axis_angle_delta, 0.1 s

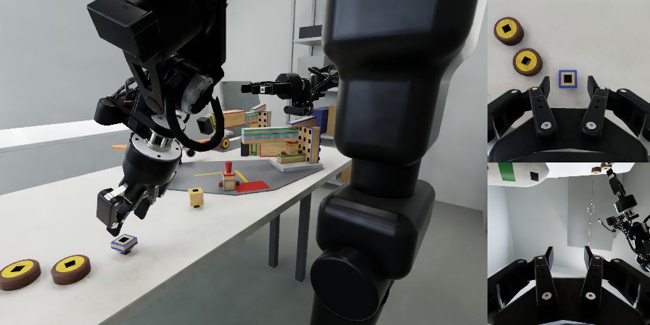R 344 -3 268, 28 96 -4, -96 28 -2, 48. L 283 401 67, 49 14 -86, 28 -96 1, 56. Camera -131 587 296, 62 -73 -29, -77 -64 0

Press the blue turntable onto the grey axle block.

right position: 0.0 0.0 0.0; rotation: 0.86 -0.30 -0.42 0.1; gripper: 4.8
left position: 0.5 0.2 -1.6; rotation: 0.09 -0.01 1.00 0.5; gripper: 5.8
